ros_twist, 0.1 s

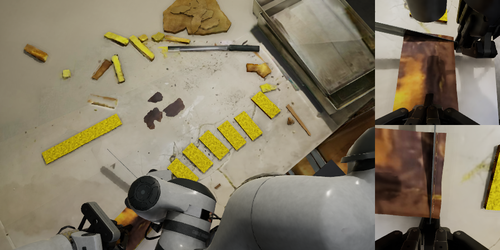R 260 89 39, -16 -3 -99, 23 -97 -1, 17. L 311 221 60, -14 -52 -84, -95 -15 26, 1. Camera 233 58 943, 24 -19 -95, -61 -79 0

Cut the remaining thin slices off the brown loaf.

right_twist: {linear: {x: -0.001, y: -0.022, z: -0.026}, angular: {x: -0.06, y: 0.00, z: 0.02}}
right_gripper: {position: 0.000}
left_twist: {linear: {x: 0.000, y: 0.000, z: 0.000}, angular: {x: 0.00, y: 0.00, z: 0.00}}
left_gripper: {position: 0.000}
